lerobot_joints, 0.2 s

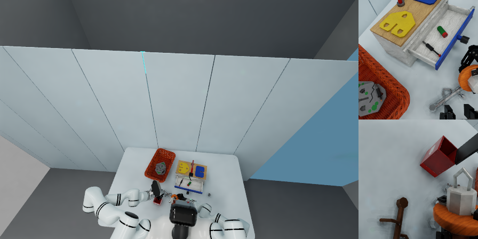R joints 8 110 -147 -92 -166 -31 -229, 249 21 57, 36 57 -74, 84 14 52, 30. L joints -23 -63 150 130 -24 -44 -25, 256 147 161, 35 -37 -86, -87 -46 -16, 25. Camera -67 14 1340, 68 2 -73, 5 -100 2
{"right_j1.pos": 7.7, "right_j2.pos": 109.9, "right_j3.pos": -146.9, "right_j4.pos": -92.3, "right_j5.pos": -165.9, "right_j6.pos": -30.6, "right_j7.pos": -229.0, "right_grip.pos": 48, "left_j1.pos": -23.5, "left_j2.pos": -63.2, "left_j3.pos": 150.1, "left_j4.pos": 129.8, "left_j5.pos": -24.0, "left_j6.pos": -43.5, "left_j7.pos": -24.5, "left_grip.pos": 41}

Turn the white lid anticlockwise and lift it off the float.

{"right_j1.pos": 7.7, "right_j2.pos": 109.9, "right_j3.pos": -146.9, "right_j4.pos": -92.3, "right_j5.pos": -165.9, "right_j6.pos": -30.6, "right_j7.pos": -229.0, "right_grip.pos": 1, "left_j1.pos": -15.5, "left_j2.pos": -61.2, "left_j3.pos": 150.8, "left_j4.pos": 129.9, "left_j5.pos": -18.3, "left_j6.pos": -35.4, "left_j7.pos": -22.0, "left_grip.pos": 77}
